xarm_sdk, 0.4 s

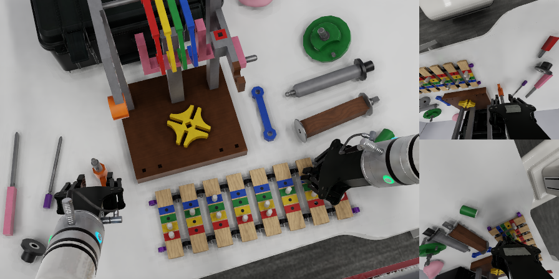R 291 -136 23, 27 41 -87, -84 54 0, 7. L 355 166 54, 63 -12 -77, 19 98 0, 36. Camera 110 69 822, 32 -9 -94, -27 -96 0
right.set_servo_cartesian([291.1, -136.2, 22.9, -179.8, 29.5, -122.7])
right.set_gripper_position(92)
left.set_servo_cartesian([355.5, 166.2, 53.5, 179.8, 40.0, 168.9])
left.set_gripper_position(492)

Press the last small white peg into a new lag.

right.set_servo_cartesian([291.2, -136.3, 22.9, -179.7, 29.5, -122.6])
right.set_gripper_position(265)
left.set_servo_cartesian([355.5, 166.0, 53.5, 179.7, 40.1, 168.8])
left.set_gripper_position(499)
